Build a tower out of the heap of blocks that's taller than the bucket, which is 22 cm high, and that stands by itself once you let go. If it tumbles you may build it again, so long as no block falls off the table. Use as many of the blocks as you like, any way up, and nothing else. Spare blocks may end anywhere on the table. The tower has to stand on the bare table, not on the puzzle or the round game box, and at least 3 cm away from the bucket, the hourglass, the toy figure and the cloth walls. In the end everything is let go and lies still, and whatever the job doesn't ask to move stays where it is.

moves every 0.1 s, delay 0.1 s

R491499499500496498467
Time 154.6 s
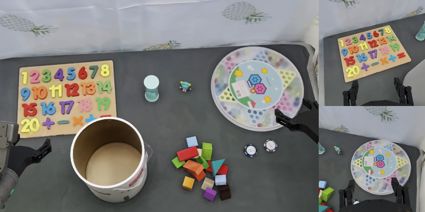C568 R581729343469555577593502536072e590722219 L419738326514561578598499482072e423721201

R482499497500492496467
R469499491500487493479
R461500486499483491495
R456503483498478491500
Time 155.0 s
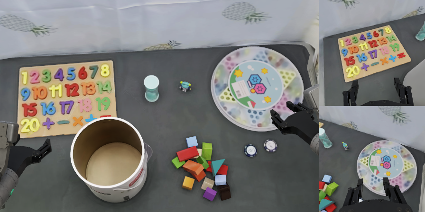C568 R570728340461559571586494552040e596720220 L419738326514561578598499482072e423721201

R455505482498474490500
R458508484498473490500
R463509486498473491500
R468512488497473492500
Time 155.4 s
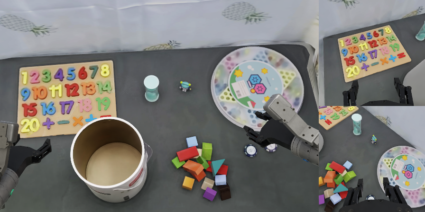C568 R553732332446567551558486580040e607714226 L419738326514561578598499482072e423721201

R470513489497473492500
R473514490498473493500e524474535
R475514491498472494500e520472538
R482518493498473492500
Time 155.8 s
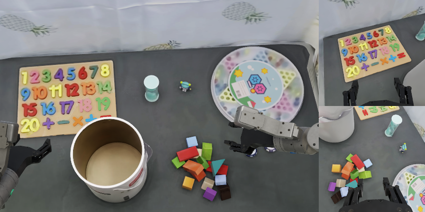C568 R540738326437574523519486597040e613706239 L419738326514561578598499482072e423721201

R481517494498473493500
R481516495499473494500
R482516496499473495500e494478543
R483516495498472495500e498466547
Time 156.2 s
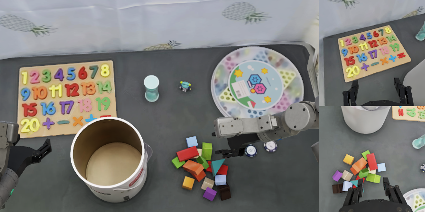C568 R533744322438579499482487598040e612700253 L419738326514561578598499482072e423721201

R489517497499472493500
R489516497500473493500
R488515496500473494500
R489515496500472494500
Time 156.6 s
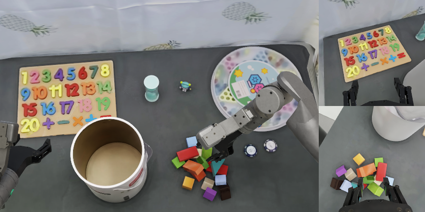C568 R526752318452583471440492579040e604686273 L419738326514561578598499482072e423721201

R491516497500472494500
R492516497501472494500
R494516497501472493500
R496512497501479494500e457479521
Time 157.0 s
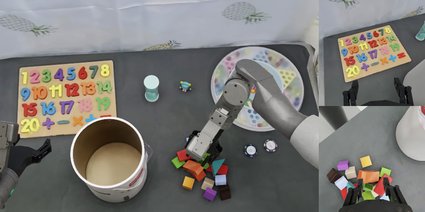C568 R522758316469585457415496552040e590676286 L419738326514561578598499482072e423721201

R499509499501485495500
R501506500501490497500
R500504500501493498500
R501502500500497499500
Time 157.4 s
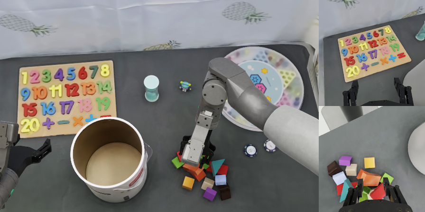C568 R521762314484587453405500532040e578671291 L419738326514561578598499482072e423721201

Re496494502
Re498495502
hold
hold
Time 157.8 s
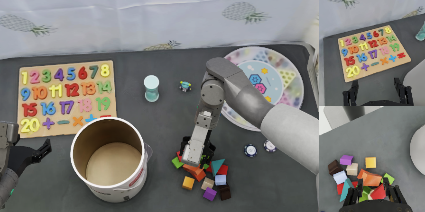C568 R521762314484586452405501532040e577670291 L419738326514561578598499482072e423721201

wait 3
R498504494503500499500
R497509488506500499500
R496516480509500497500
R496522477511501496500e514485500
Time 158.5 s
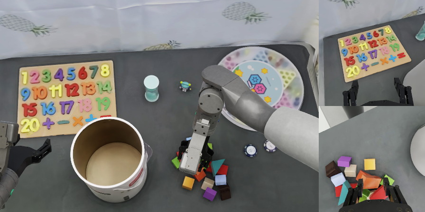C568 R520766311486591461406500534040e580668291 L419738326514561578598499482072e423721201

R497513482506499498500e505487501
R503514490505499497500
R500519495507501497500
R499520490505500498500
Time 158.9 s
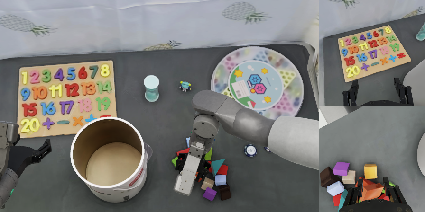C568 R519773307489595472406499534040e582665291 L419738326514561578598499482072e423721201

R499513492503500499500
R499511493
R499511494
R500511495
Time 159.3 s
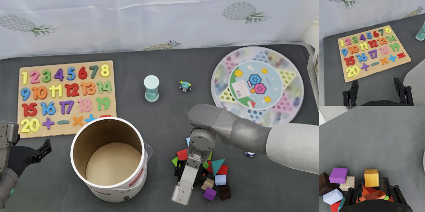C568 R518778305489596475406499534040e582667291 L419738326514561578598499482072e423721201

R500509497
R500506497
R500506497
R500507497
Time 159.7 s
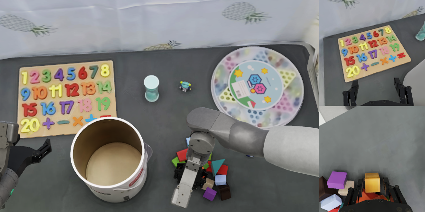C568 R518780304489596475406499534040e581669291 L419738326514561578598499482072e423721201

R500507497
R500505498
R500505498
R500503498500500500477
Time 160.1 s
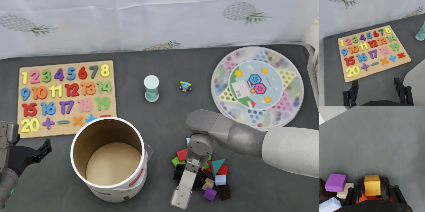C568 R518782304489596475406499534040e581670290 L419738326514561578598499482072e423721201

R500502498500500500477
R500501498500500500486
R501501498500500500490
R501501498500500500490
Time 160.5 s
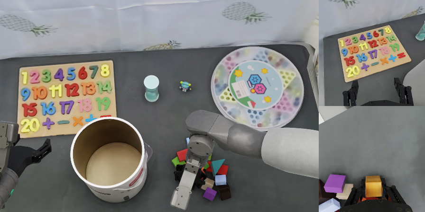C568 R518782304489596475406498534027e581670290 L419738326514561578598499482072e423721201

R501501499499500500490
hold
hold
hold
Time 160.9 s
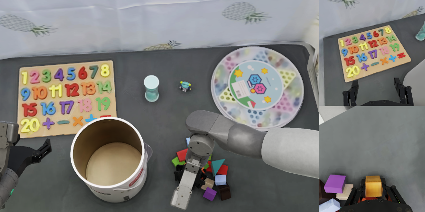C568 R518782304489596475406498534027e581670290 L419738326514561578598499482072e423721201

hold
R500495499
R500488499
R499481501
R498478503500502502490
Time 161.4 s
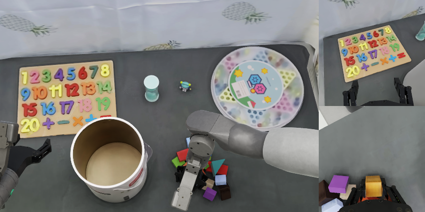C568 R519779302490596474406500534027e583668290 L419738326514561578598499482072e423721201

R495469509496509508490
R494461514493514513490
R494456524491519514490
R492454528489523514490e523501491
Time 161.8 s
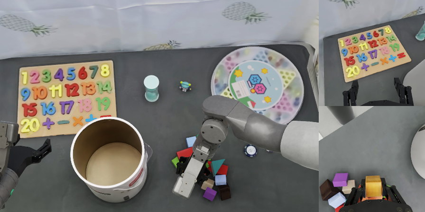C568 R516765306471589466415492551027e590665289 L419738326514561578598499482072e423721201

R490452534489525511490e516500493
R490451534488526508490
R487459544489526503490
R485468554491526499490
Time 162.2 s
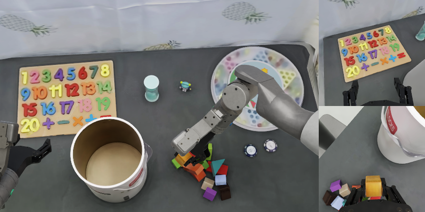C568 R512747319449579466441498581027e593665288 L419738326514561578598499482072e423721201

R483498553493526494490
R484525549495526491490
R487542538497525488490
R491546531500524485490
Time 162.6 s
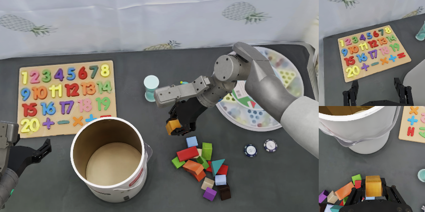C568 R505754339450584480477510597027e580668291 L419738326514561578598499482072e423721201

R492544525503523483490
R492542522505522482490
R493532514504516486490
R494522507504510491490
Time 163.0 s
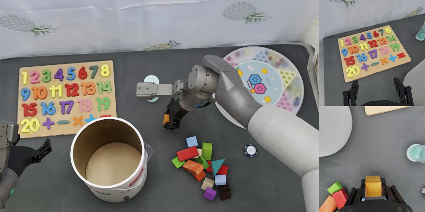C568 R503771348468595498510505599027e568674291 L419738326514561578598499482072e423721201

R498515506504507494490
R498512502502504496490
R498506502
R498501502
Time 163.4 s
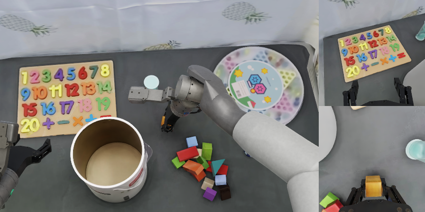C568 R502777349475597504517501599027e563677290 L419738326514561578598499482072e423721201

R499499502
R499498501e502504499
R499498501
R497498500
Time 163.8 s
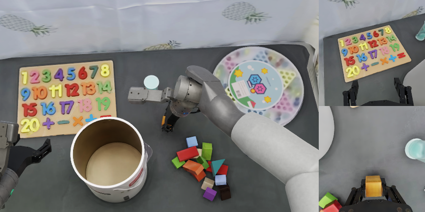C568 R503777349475597504517500598027e563678289 L419738326514561578598499482072e423721201

hold
R501499502
hold
hold
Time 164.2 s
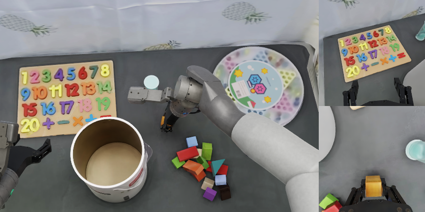C568 R502777350475597504517500599027e563678289 L419738326514561578598499482072e423721201

hold
hold
hold
R500505500
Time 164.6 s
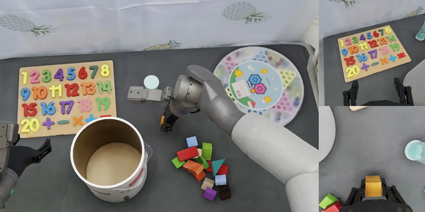C568 R502777350475597504517500599027e563678289 L419738326514561578598499482072e423721201

R500508500
R499509499499500501490
R499505499
R501505500
